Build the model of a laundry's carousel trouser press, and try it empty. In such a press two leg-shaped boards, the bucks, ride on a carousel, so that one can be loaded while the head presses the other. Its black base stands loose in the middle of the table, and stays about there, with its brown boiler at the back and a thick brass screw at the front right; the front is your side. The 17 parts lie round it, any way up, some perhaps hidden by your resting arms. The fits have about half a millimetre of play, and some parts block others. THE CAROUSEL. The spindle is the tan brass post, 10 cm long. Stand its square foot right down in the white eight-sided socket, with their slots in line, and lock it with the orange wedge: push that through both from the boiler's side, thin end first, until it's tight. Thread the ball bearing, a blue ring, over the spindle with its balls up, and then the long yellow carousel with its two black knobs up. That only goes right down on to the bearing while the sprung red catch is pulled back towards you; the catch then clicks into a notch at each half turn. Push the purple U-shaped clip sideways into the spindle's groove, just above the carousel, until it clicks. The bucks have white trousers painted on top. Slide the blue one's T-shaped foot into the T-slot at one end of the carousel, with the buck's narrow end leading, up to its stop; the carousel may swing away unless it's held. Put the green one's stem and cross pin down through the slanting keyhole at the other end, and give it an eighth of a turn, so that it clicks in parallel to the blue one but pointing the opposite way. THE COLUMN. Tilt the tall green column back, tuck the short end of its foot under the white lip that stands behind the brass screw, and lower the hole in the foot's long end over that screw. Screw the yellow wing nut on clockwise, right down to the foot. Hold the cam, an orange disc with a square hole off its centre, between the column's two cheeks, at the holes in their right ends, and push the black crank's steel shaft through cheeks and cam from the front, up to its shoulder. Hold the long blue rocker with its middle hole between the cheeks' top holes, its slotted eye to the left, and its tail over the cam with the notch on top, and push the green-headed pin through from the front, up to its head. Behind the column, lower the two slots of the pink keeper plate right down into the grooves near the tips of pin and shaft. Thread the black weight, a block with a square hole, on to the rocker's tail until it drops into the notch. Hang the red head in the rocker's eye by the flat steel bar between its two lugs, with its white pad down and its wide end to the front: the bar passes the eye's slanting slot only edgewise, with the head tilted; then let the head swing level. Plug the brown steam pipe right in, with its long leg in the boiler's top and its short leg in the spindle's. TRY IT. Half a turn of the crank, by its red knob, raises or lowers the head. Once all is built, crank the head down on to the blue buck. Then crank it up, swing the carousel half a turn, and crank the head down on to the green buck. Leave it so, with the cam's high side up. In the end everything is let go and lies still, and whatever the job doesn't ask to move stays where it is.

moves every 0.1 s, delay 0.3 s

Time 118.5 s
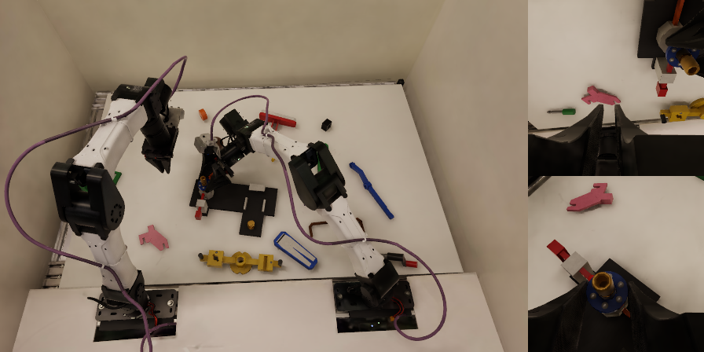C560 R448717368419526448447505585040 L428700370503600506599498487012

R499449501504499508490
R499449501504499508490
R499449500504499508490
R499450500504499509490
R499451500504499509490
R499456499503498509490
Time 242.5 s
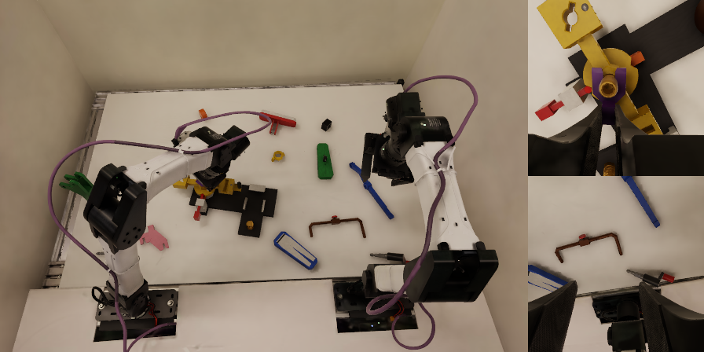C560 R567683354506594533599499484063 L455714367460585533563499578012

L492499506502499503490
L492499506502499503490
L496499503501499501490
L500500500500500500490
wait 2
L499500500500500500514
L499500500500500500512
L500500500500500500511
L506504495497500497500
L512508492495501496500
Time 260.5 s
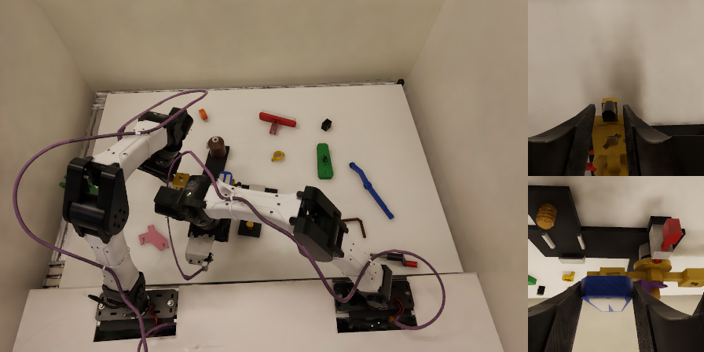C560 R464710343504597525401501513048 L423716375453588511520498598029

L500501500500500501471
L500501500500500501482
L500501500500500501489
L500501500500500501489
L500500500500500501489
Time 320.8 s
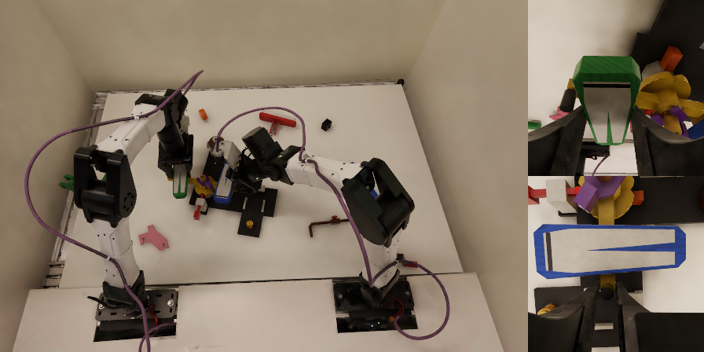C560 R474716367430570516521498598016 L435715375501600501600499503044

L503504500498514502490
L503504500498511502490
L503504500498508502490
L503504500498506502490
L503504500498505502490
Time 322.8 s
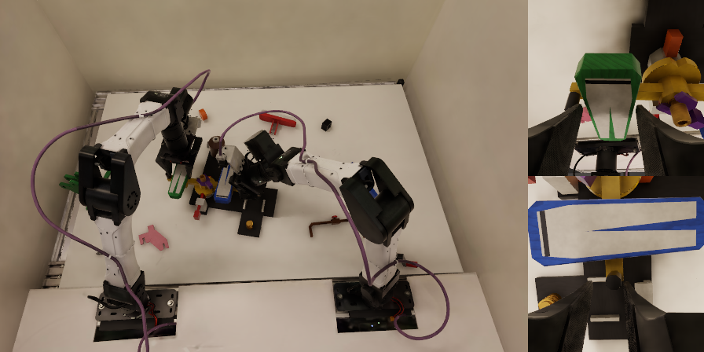C560 R479719364434574513523503597031 L435711375499600500598501483055

R503473502506497504500 L502484497
R501475503506497504500 L503487498
R500475504507498505500 L503488501
R498474506507498506500 L503488502502500498500
R498473506507498506500 L504488502502500497500
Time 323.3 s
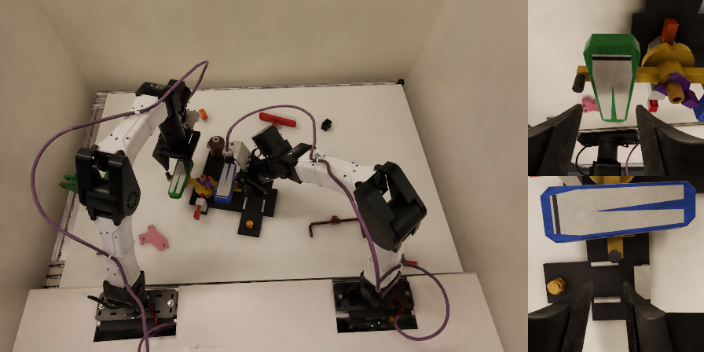C560 R482715363434574512523504597031 L434707374499600499598501483055

R497472507508498506500 L504489503502500497500
R497475507507498505500 L504491502502500498500
R497481505506498504500 L503494501
R497491504503499502500 L502496499
R497497504 L502497499
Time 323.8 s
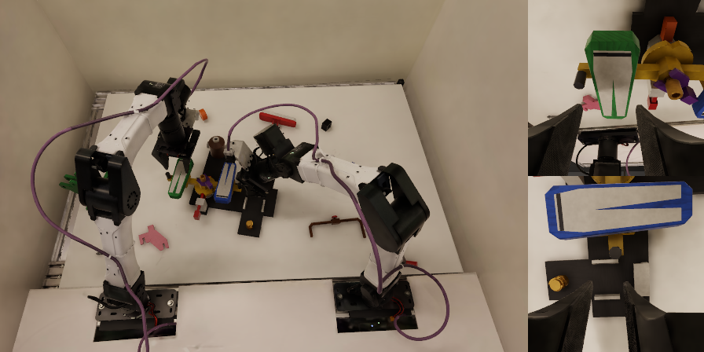C560 R482710363432572514522501598031 L434705375499600500598501483055

R497498504 L502498500
R497498504 L502498500
R497498504 L502498500
R497498504 L501498500
R498499503 L501498500
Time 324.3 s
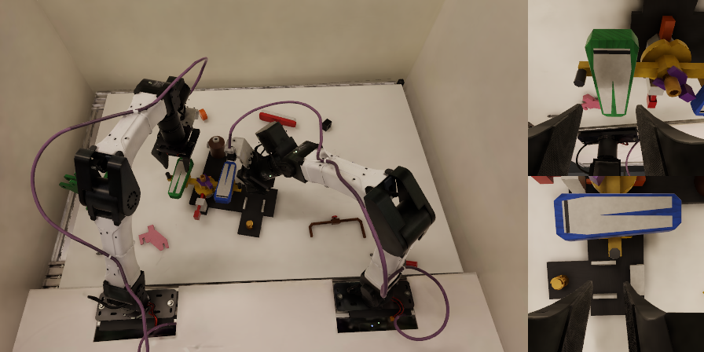C560 R482709364431571515520499598031 L435704375499600500598501483055

R499501502
R500503501
R500503500
R500503500
R500503500
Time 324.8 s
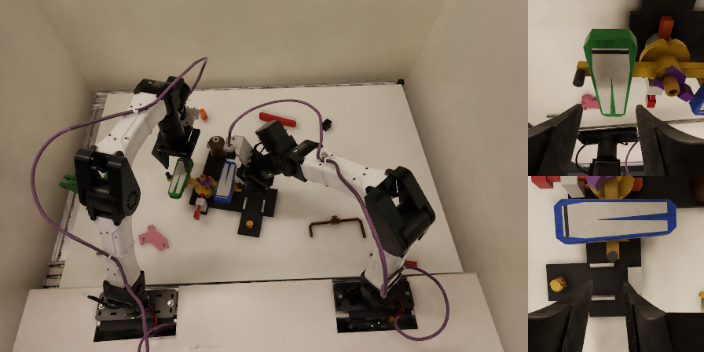C560 R482707364430570516520498598031 L435704375500600500598500483055

R500503500
R500502500
hold
hold
hold
L493502502503493501495
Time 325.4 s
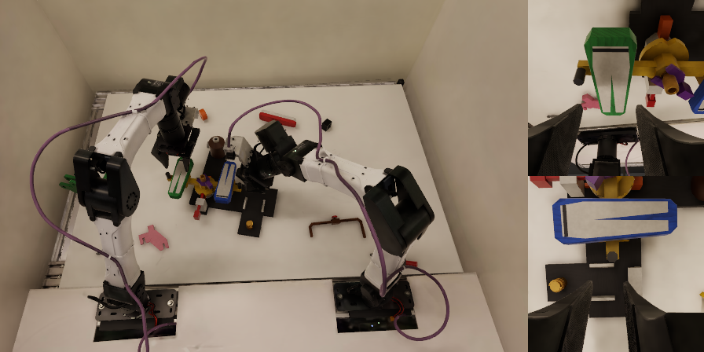C560 R482708364430570515520499598031 L435704375500600500598500483055

L486502505506486502495
L473503506511475504500
L460504508516465507500
L449505504517459508500
L444505501517457509500
L442506499517457509500
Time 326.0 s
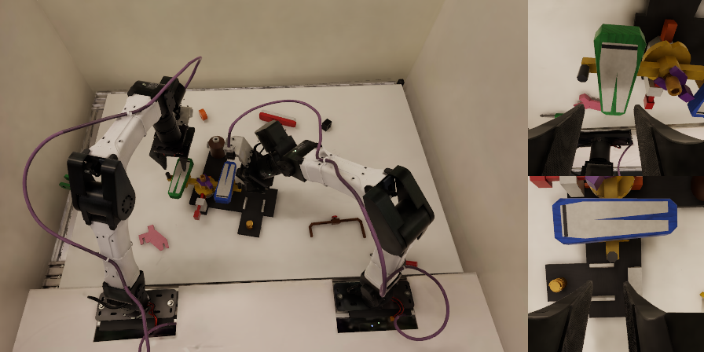C560 R482708364430570515520499598031 L430703374498600506600502498051

L441508498516457509500
L442509497516457509500
L441508497516457509500
L441508496516457509500
L440507495516457510500
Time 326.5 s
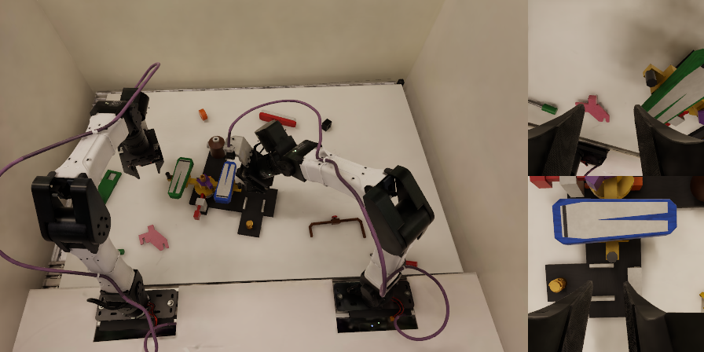C560 R482708364430570515520499598031 L411704370483597519588506547051

L440507494515458510500
L440507493514459510500
L443508496513465509500
L445509497512470508500
L452515498508477507500
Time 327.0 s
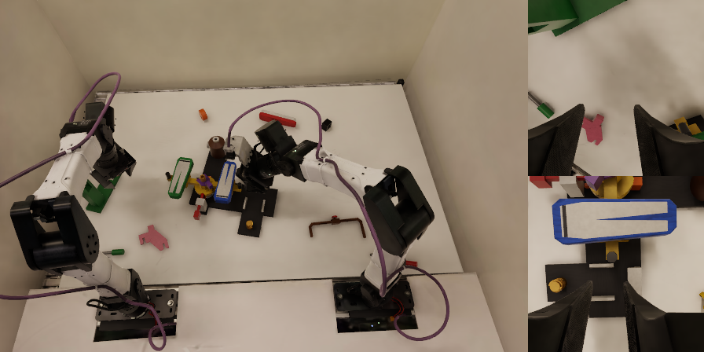C560 R482708365430570516520499598031 L391705365466591521555501584051

L457520497505482506500
L468522496501487505500
L475523495498491504500
L483519497498493503500
L487517498497495503500
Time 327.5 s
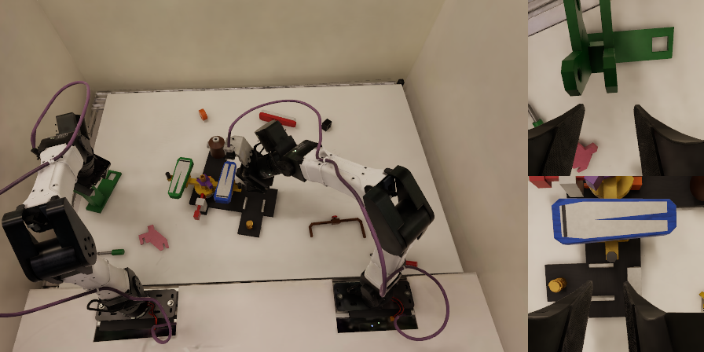C560 R482708365430570516521499598031 L376708363456588519530494595051

L489515498497496503500
L490514498497496503500
L490514497497496503500
L491514497497496503500
L492512497497497502500
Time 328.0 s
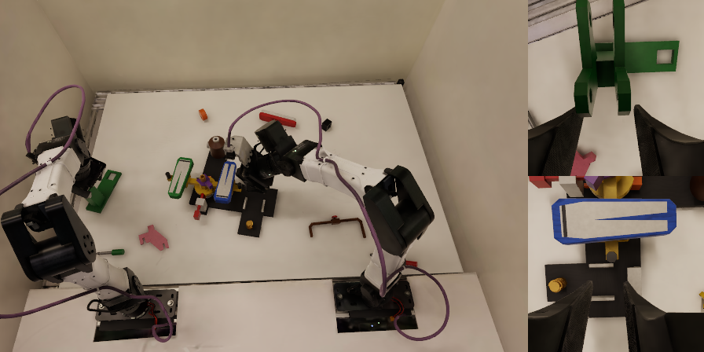C560 R482708365430570516521499598031 L374709363455588519528494596051

L494507498498497502500
L496501500
hold
hold
hold
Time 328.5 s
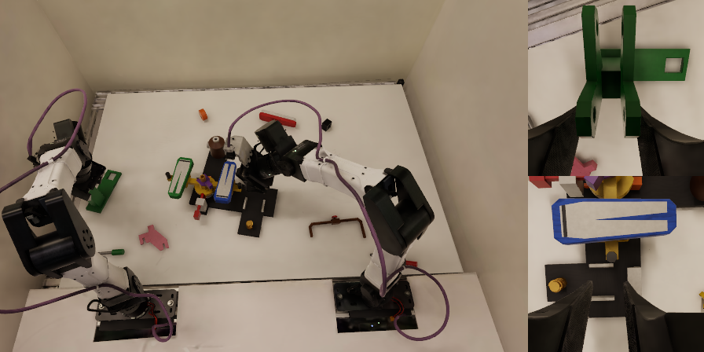C560 R482708365430570516521499598031 L372713362453587515525497597051

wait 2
L498503504501501501500
L494507508503500502500
L491514510503500503500
L489519509
L489519507
L491512506
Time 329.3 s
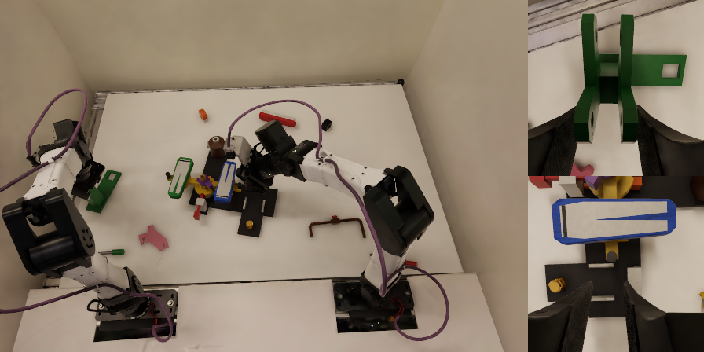C560 R482708365430570516521499598031 L371714364451586516524496597051

L493509504
L494508502500502501500
L494510499
L495512498497501500500
L497513497497501499500
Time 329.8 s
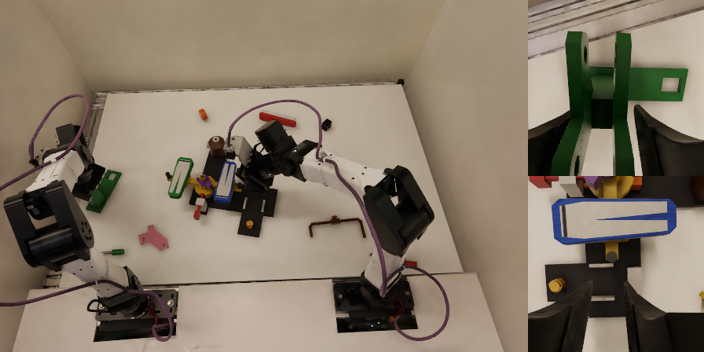C560 R482708365430570516521499598031 L368719365450585516522494597051

L500516494495502498500
L500515493495502497500
L501511495497502498500
L501507497498502498500
L503505498498502498500
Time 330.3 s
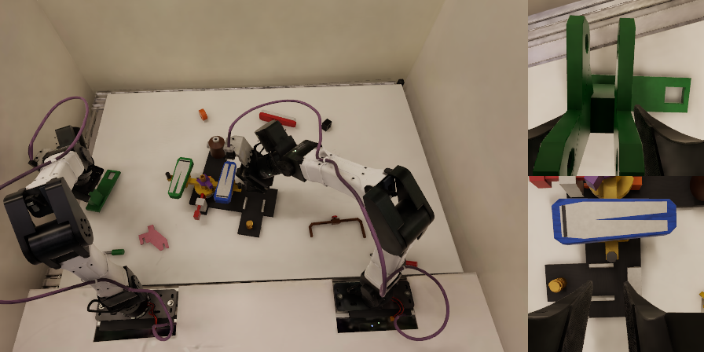C560 R482708365430570516521499598031 L366721365449585514521496598051

L503504499499502498500
L502504499499502498500
L502503499499502498500
L502503499499502498500
L503503499
L502502500
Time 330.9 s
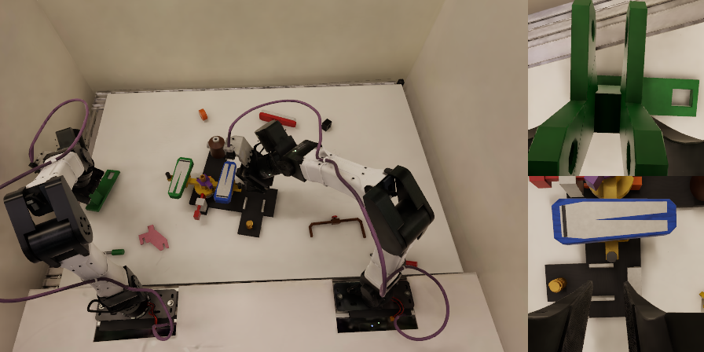C560 R482708365430570516521499598031 L366722364449585513521497598051

L502502500
hold
hold
hold
L500499500500500500469
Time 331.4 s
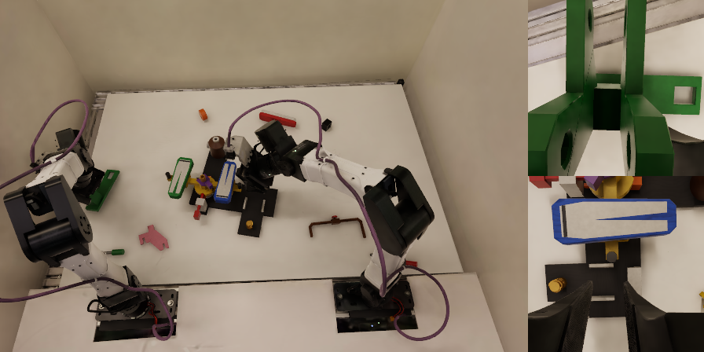C560 R482708365430570516521499598031 L366723364451586514523498597051

L500500499500500500469
L500499500500500501479
L500499500500500501487
L500499499500500501487
L500499499500500501487
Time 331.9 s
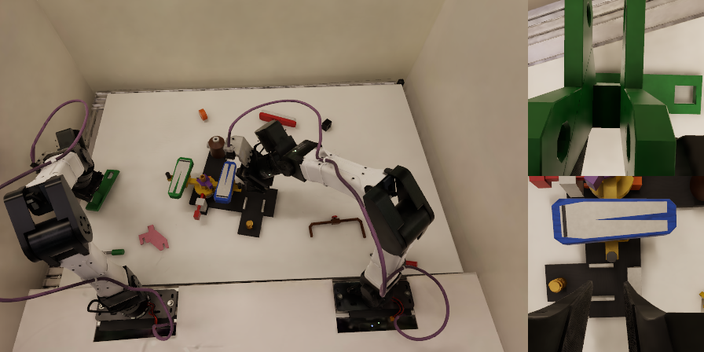C560 R482708365430570516521499598031 L366723364451586514523498597034

L500500499
L499500499
L499500499
L500500499
R506496492498500499500 L503492495497500499490
R511491484497500497500 L506484490495501498490
R522481470494500495500 L517468495495511495490
R532469460493500494500 L527452503496520494490
R528448455496496500500 L537447516499532493490
R521437453498492506500 L543447530503539493490
R515436448498486513500 L546454535505544494490
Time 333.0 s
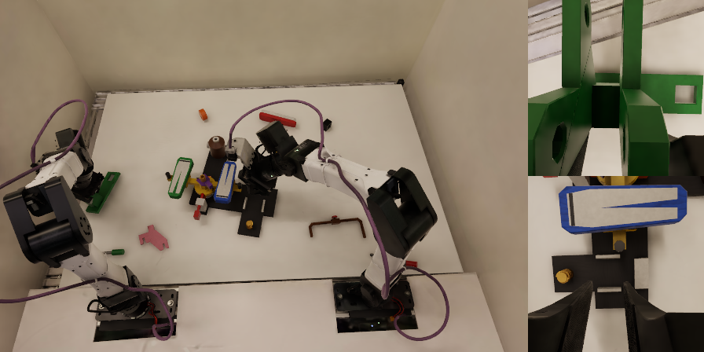C560 R486705360433573513521502598031 L369721361455589510528503596034

R512440442498480518500 L547460533505545494490
R516453433497476521500 L546461531506546494490
R519462426496473523500 L546458531509546495490
R524474423495472523500 L546454532511546496490
R525481421494471523500 L548453531513547497490
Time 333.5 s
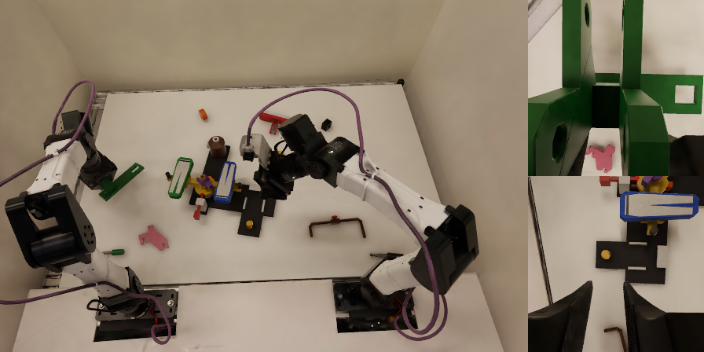C560 R492679343421562505508503600031 L384711369473592527569500572034

R525487426496473523500 L550450529515547497490
R526491430498476522500 L550449527516547497490
R525503454502486514500 L551448524517547497490
R522513476505496507500 L552446523519547497490
R515524514503506496500 L554445520520547497490
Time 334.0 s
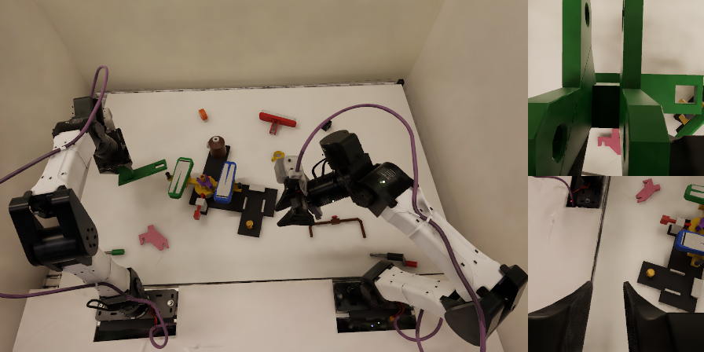C560 R503668317409537482481501598031 L399703376495591540596493528034

R509533541500514487500 L556444518521547497490
R509538561498518481500 L557441516523547497490
R511538568499520478500 L557440513525547497490
R518532568502520478500 L558439510526546496490
R522529565503519479500 L559437507527546496490
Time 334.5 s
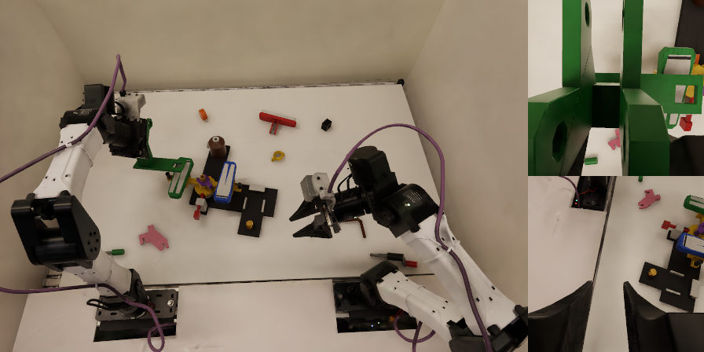C560 R508672321408539490488497599031 L415693381520586547597491476034

R525527557502517481500 L560435504528546495490
R525526551501514482500 L561434501529546494490
R522524541500511485500 L561433496530546494490
R520520533500508487500 L561431493531545493490
R515514523500505491500 L560432488529542492490
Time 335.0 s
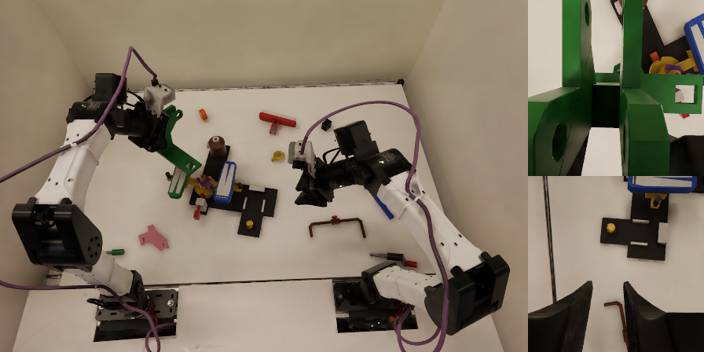C560 R514683345421561510513500599031 L431682383544576547573501431034

R512510516500503494500 L558433483526539490490
R508507508500501496500 L561453482516535490490
R506505504 L565471483507531490490
R504503502 L568497485496528491490
R503503501 L568520488487524493490
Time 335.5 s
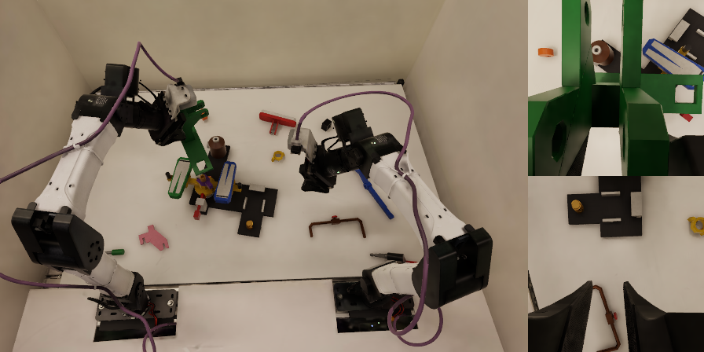C560 R519688355429569516521500598031 L447670381565566539537518409034

R503503501 L564533486481521495490
R503504501 L561534482480519496490
R502503501 L559529476481518496490
R501502500 L559525472481517496490
L549529465480516502490
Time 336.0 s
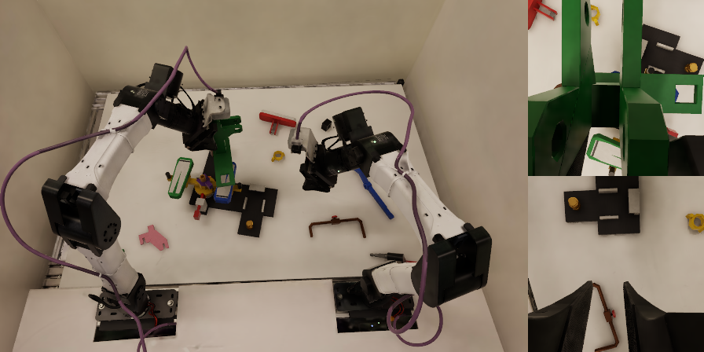C560 R519689355430569516521499598031 L468685378570571509513500401034

L540535459478515507490
L530528460482515511490
L523520463488515514490
L514510473495513514490
L509504477498512511490
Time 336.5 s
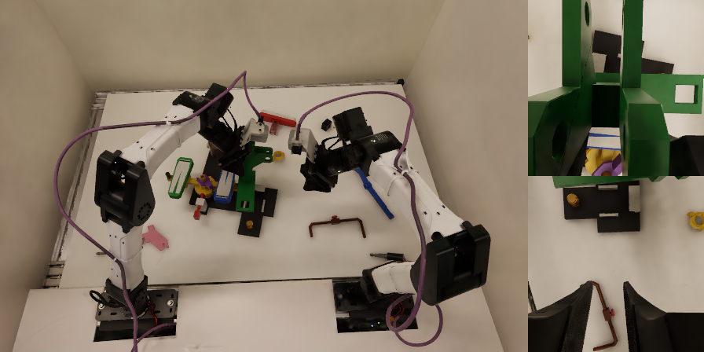C560 R520689355430570515520499598031 L485704368561576478496475403034

L506496483499508506490
L505491487499506502490
L505490490498503500490
L506489492498503499490
L507489493497502498490
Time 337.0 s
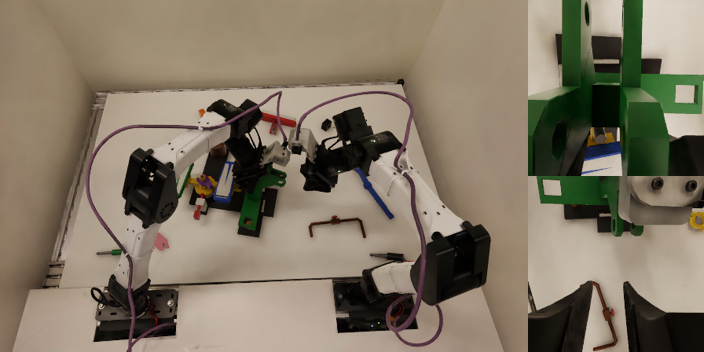C560 R520689355430570515520499598031 L488712361544584469488471405034

L507488493497502497490
L508487493497502496490
L508486493498501496490
L508487493498501496490
L507491493497501496490
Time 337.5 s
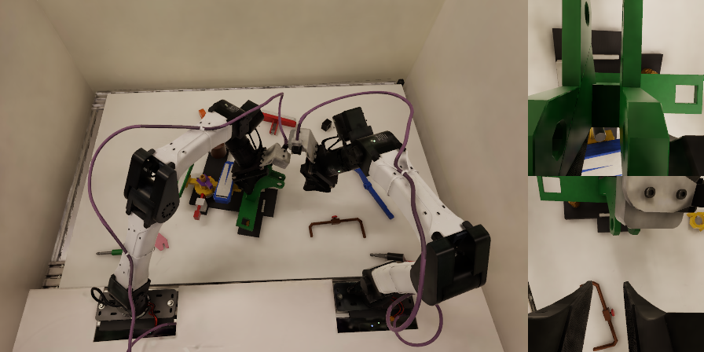C560 R520689355430570515520499598031 L487712361541585468488471405034

L506493493497501497490
L504495496498500497490
L503498498
hold
hold
